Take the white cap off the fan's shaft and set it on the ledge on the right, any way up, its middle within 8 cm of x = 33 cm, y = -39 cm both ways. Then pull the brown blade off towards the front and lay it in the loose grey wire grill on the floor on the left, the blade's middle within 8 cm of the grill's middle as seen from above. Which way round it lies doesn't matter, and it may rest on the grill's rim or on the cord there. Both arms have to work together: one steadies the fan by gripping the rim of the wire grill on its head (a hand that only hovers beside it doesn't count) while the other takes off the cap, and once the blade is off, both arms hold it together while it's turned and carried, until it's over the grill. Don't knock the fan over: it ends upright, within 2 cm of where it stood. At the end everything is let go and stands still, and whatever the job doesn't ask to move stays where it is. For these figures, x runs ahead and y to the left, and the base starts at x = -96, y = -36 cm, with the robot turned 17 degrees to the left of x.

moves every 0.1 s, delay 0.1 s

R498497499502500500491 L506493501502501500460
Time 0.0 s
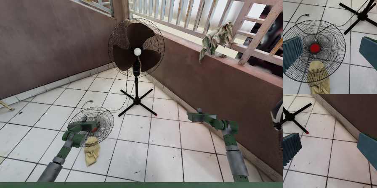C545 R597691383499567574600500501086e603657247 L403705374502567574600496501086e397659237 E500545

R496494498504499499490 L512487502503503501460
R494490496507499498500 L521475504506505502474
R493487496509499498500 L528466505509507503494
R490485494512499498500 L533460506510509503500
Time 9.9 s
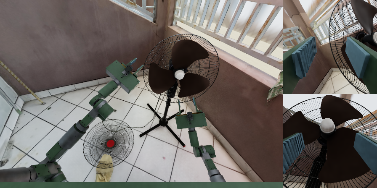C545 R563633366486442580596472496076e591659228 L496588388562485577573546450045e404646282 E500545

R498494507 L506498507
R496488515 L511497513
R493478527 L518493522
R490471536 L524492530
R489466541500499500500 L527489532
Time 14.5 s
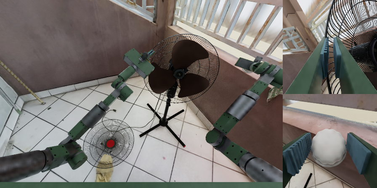C545 R660602402557547567575504433053e579624304 L515583411562485577573546450007e424633297 E500545

R538512527486512511490
R529516520491507507490
R521516514497503502490e529493505
R512517507e521506497
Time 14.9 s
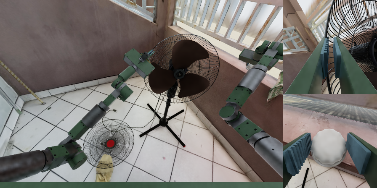C545 R673608412559564550564501423052e590606318 L515583411562485577573546450007e424633297 E500545

R507513502
R502509501
R500508501
R500504500
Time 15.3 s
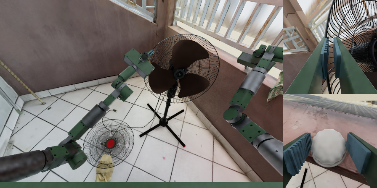C545 R676613413559565549564500423052e594608317 L515583411562485577573546450007e424633297 E500545

Re506503498
Re506502499
hold
hold
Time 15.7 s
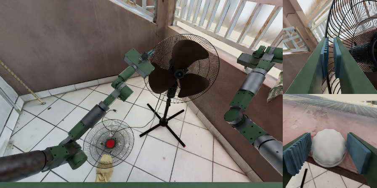C545 R676614413559564549564500423052e595609317 L515583411562485577573546450007e424633297 E500545

hold
R500500500500500500525 L500500500500500500538
R500500500500500500525 L499500500500500500538
R500500500500500500520 L499500500500500500527
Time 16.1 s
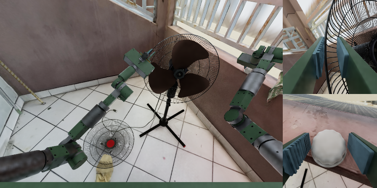C545 R676614413559564549564500423066e595609317 L515583411562485577573546450027e424633297 E500545

L500500500500500500507
hold
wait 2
R494494496 L497501495
R489487491 L493501491
